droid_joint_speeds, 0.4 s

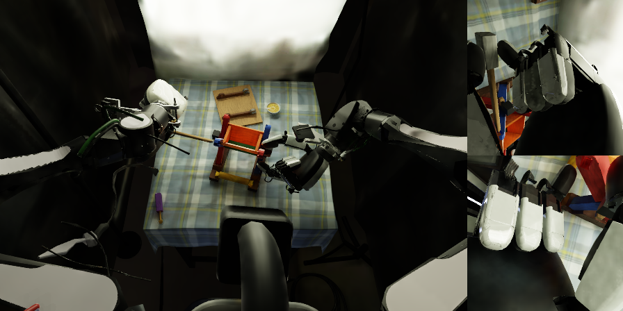R joints -27 -70 83 60 -81 53, 362 -44 118, 50 77 -40, 79 -21 58, 33, tips 44 102 68, 46 42 74, 24 75 6, 38 73 -9, 50 73 -26. L joints 18 -45 38 73 44 10, 427 229 130, 0 -1 -100, 97 -25 1, 14, tips 39 -92 70, 39 -51 72, 23 -73 11, 38 -73 -4, 48 -73 -18. Camera -12 25 755, 50 1 -86, 3 -100 1

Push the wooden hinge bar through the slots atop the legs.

[0.00, -0.03, 0.03, 0.00, 0.00, 0.00, 0.60, 0.000, 0.000, 0.000, 0.000, 0.000, 0.000, 0.000, 0.000, 0.000, 0.000, 0.000, 0.000, 0.000, 0.000, 0.000, 0.00, 0.00, 0.00, 0.00, 0.00, 0.00, 1.00, 0.000, 0.000, 0.000, 0.000, 0.000, 0.000, 0.000, 0.000, 0.000, 0.000, 0.000, 0.000, 0.000, 0.000, 0.000]
